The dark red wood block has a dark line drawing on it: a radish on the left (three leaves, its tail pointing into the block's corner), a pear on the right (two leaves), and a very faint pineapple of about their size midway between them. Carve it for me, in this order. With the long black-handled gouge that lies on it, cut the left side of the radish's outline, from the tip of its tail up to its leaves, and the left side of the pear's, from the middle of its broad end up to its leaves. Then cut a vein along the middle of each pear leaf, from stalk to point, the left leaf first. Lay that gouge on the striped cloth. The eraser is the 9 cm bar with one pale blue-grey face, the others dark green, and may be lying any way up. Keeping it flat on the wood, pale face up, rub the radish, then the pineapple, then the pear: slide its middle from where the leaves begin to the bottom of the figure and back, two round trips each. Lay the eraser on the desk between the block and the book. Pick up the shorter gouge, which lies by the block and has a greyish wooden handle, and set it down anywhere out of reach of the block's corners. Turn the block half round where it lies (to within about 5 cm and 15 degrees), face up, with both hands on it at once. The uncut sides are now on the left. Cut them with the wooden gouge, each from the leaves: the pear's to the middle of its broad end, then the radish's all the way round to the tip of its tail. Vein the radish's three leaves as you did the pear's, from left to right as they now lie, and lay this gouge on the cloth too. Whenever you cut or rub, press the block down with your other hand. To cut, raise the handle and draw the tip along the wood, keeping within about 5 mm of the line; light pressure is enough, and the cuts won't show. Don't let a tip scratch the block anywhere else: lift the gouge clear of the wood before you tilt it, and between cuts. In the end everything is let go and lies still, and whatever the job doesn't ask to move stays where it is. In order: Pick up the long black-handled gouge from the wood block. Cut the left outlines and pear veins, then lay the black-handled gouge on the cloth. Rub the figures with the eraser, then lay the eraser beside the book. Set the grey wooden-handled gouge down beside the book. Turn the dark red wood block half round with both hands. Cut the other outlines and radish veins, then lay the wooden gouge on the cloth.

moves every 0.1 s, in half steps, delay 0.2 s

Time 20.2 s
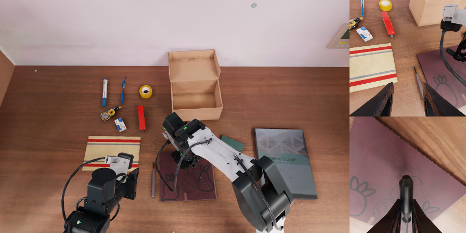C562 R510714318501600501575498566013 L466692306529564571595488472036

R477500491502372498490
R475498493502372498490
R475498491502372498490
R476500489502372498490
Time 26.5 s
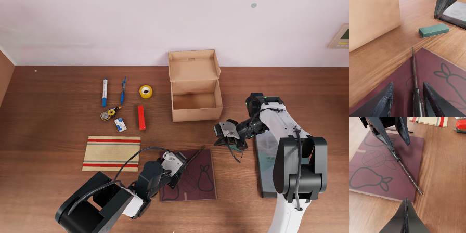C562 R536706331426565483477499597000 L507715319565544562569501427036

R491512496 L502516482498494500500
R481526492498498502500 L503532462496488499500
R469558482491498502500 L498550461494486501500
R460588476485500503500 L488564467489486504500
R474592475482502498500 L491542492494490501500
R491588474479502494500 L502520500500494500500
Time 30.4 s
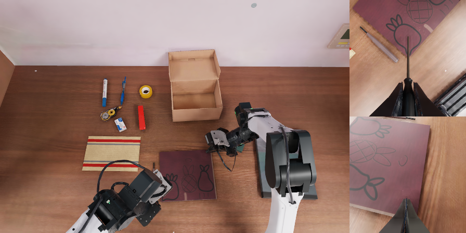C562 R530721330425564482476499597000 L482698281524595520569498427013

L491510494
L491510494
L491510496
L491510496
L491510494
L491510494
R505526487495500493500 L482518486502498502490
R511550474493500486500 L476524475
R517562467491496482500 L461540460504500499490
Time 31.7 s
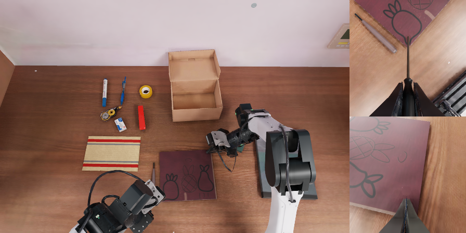C562 R530723330425564483477499597000 L476703275527593523568498427013

R524562460489494475500 L477534483496496507490
R524560460487494475500 L484522489496498507490
R524560460485496475500 L487516493497496506490
R524562460487494475500 L487510506496492509490
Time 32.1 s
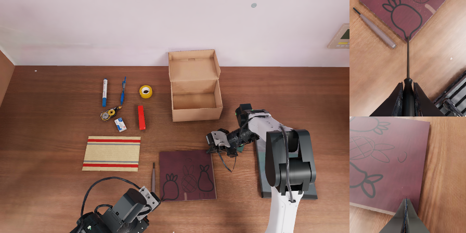C562 R530723330425564483477499597000 L474705273529592525568498427013

R524562462489492475500 L487502516498488512490
R526562462487494475500 L497498524491490515490
R526562462487496475500 L506492530489490514490
R524562462487494475500 L506492534491490517490
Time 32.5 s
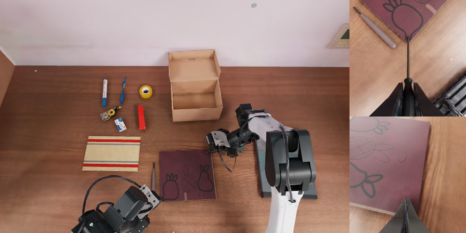C562 R530723330425564483477499597000 L475704274527593524569498428013

R524562462489494475500 L501494535495490515490
R526562462489494475500 L495496534497488514490
R524562460485496475500 L491498533498486512490
R524562460487494475500 L488502530498486510490
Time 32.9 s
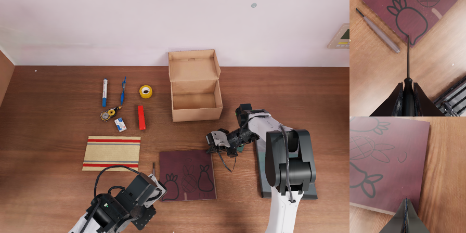C562 R530723330425563483477499597000 L477703279520596517572498430013

R524562462489494475500 L488500528498486510490
R524562462487494475500 L492500529498488508490
R524560460485496475500 L496500530498490508490
R524562460487494475500 L500500529498492508490
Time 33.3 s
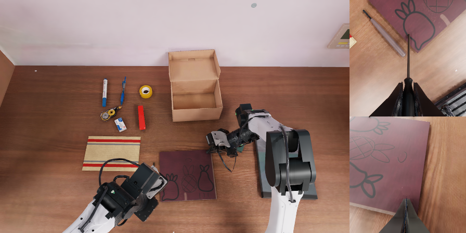C562 R530723330425563483477499597000 L477703283516598515575498434013

R526562462489492475500 L505500527499494506490
R526562462487494475500 L509500526497496504490
R526562462487496475500 L514500523497496504490
R524562462487494475500 L523500517496502501490
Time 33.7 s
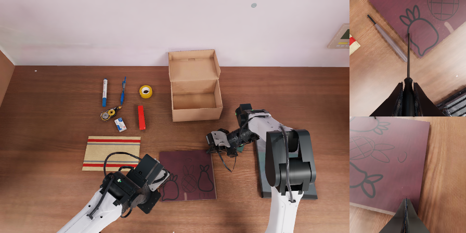C562 R530723330425563483477499597000 L479702287513598512577497436013

R524562462489494475500 L531500508496506501490
R526562462489494475500 L530500504496506499490
R524562462485496475500 L527500499496506499490
R525554474488498479500 L510498500500502500490
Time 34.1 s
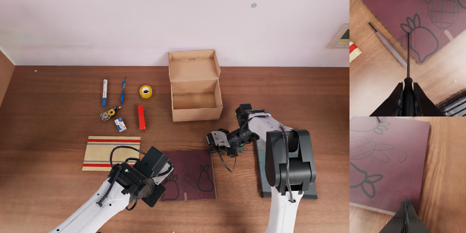C562 R530723330425563483477499597000 L482702291512599510577497436013

R526546491493498482500 L498496502504498503490
R524548492493498484500 L505478507511498498490
R522550492495496485500 L513460515516498491490
R513510505504498493500 L547466501519510485490
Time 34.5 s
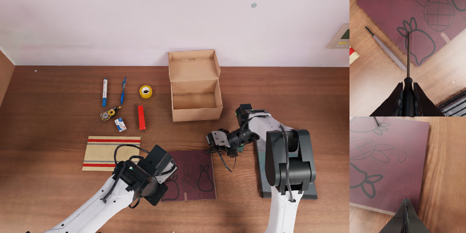C562 R530723330424563482477500597000 L483702291512599509576497435013

R502470519512500500500 L576478484520522480490
R506464524514500501500 L593500473520530483490
R508460524514502501500 L590516467516532489490
R505466515512500500500 L566524466511526496490
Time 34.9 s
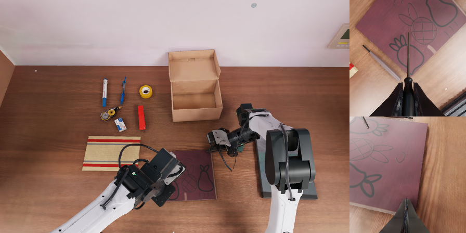C562 R531723331423562482478500597000 L490699292520597516571497430013

R500470508511500498500 L542526472508520502490
R493484493507496495500 L521526474502516502490
R490496480502496490500 L511528474497514504490
R492498480502496490500 L498528477495508505490
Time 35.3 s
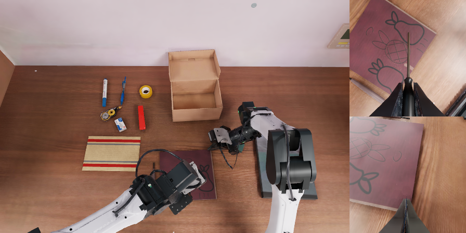C562 R532722332423562484478498598000 L506699288532593519556498417013

R493496482502496492500 L493522482497504506490
R496490489503498494500 L490508490502498502490
R498488491503500494500 L489498496506494499490
R498490491503500494500 L489498496506494499490
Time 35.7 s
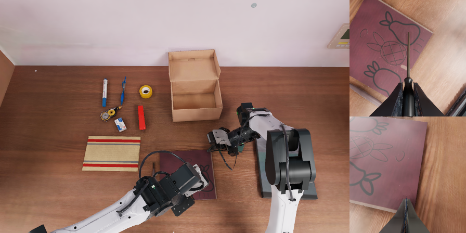C562 R531723331424563483477499597000 L507700287532593518554498416013

R498488491503500494500 L491498496506494499490
R498488491503498494500 L491500496504496501490
R498488491503498494500 L489504494
R497488493505498495500 L491504494
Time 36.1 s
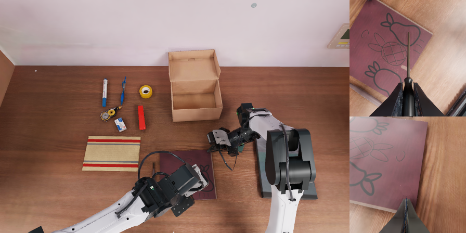C562 R531723331424563483478500597000 L507700287533592519554498416013

R497488493505498495500 L491504494
R497488493505498495500 L489504494
R497488493505498495500 L491504494
R497488493505498495500 L489504494
R497488495 L491504494
R499494496 L491504494
R498498498 L489504494
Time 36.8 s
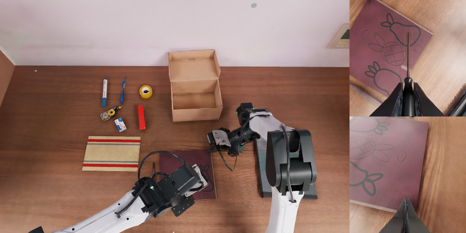C562 R531722330425564483477498597000 L507700287533592519554498416013

L489504494
L491504494
L491504494
R504528491492502498500 L505504493502500502490
R511558484484504499500 L520502490499506504490
R519570475483500491500 L528516483496508507490
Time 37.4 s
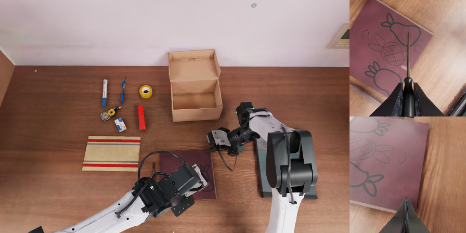C562 R531721330426565483477498597000 L508700287533592519554498416013

R527582469483496482500 L531522480496510509490
R524572470483496480500 L502534480495504513490
R524570470483498480500 L479538484493500513490
R526570470483496480500 L472532488496496511490
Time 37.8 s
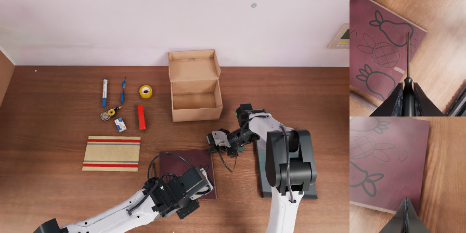C562 R531723330425564483477499597000 L511704284530594515550498413013

R526570470485494481500 L469534484495498513490
R526570470485496481500 L474526487496498511490
R526570470483498480500 L476518489498498508490
R524570470483496480500 L463522489498494510490
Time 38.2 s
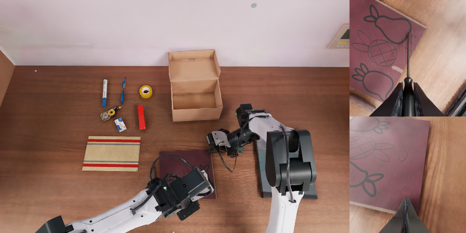C562 R531723330425564483477500597000 L510705284528595513549498413013

R524570470485494481500 L449528490499492514490
R526570470485496481500 L443528491499490514490
R526570470483498480500 L441526490500490512490
R526570470485496481500 L440526494502488513490
R526570470485494481500 L441524499502486513490
R524570470485496481500 L446522504502486513490
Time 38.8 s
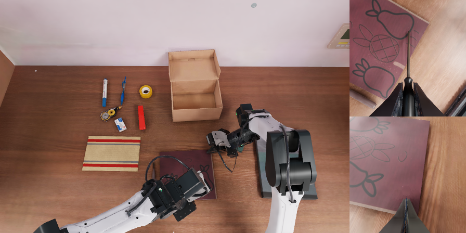C562 R531723330425564483478500597000 L507706283528595514551497414013

R526570470483498480500 L449520510502484511490
R526570470483496480500 L464512519504484509490
R524570470487494481500 L476506528504486509490
R524570470485496481500 L484506528503486507490
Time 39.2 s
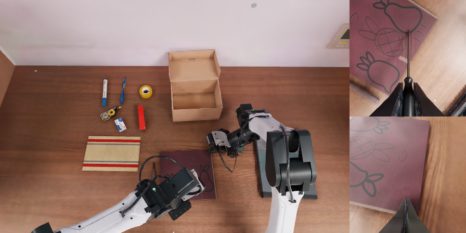C562 R531723330425564483478500597000 L504706285527595515555498416013

R526570470483498480500 L490504529501488506490
R526570470485496481500 L493504527501488506490
R524570470487494481500 L497502528501490506490
R526570470485496481500 L501502527501490504490
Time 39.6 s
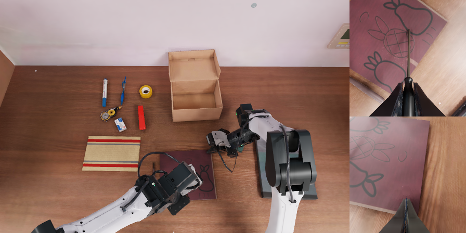C562 R531723330425564483478500597000 L503706288526595516558498419013

R526570470483498480500 L503502527501492504490
R524570470485496481500 L503502527501492504490
R524570470487494483500 L505502527501492504490
R526570470485496481500 L500504529501490506490
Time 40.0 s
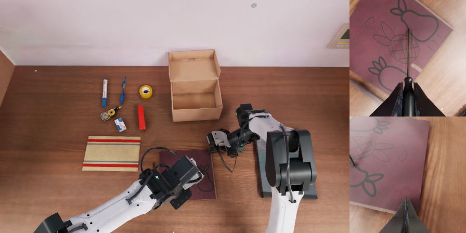C562 R531723330425564483478500597000 L504707292525596516561498421013

R526570470483498480500 L496504530503490507490
R524570470485496481500 L501502525501492504490
R524570470487494481500 L508502520500494502490
R526570470485496481500 L517502505498500500490
